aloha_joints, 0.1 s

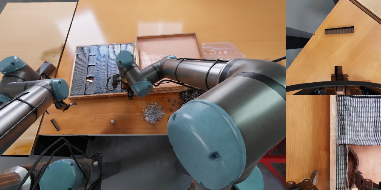R joints 121 -63 108 -134 -90 118, 419 98 15, 0 0 -100, 100 5 0, 70. L joints 96 -94 134 -120 -98 57, 315 438 76, -14 -16 -98, 75 62 -21, 17. Camera 48 24 787, 42 1 -91, -1 -100 -2
[1.671, -1.645, 2.335, -2.100, -1.717, 0.993, 0.20, 2.113, -1.102, 1.882, -2.346, -1.568, 2.062, 0.80]

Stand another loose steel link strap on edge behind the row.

[1.749, -1.511, 2.190, -1.902, -1.870, 0.985, 0.00, 2.123, -1.119, 1.908, -2.357, -1.568, 2.071, 0.80]
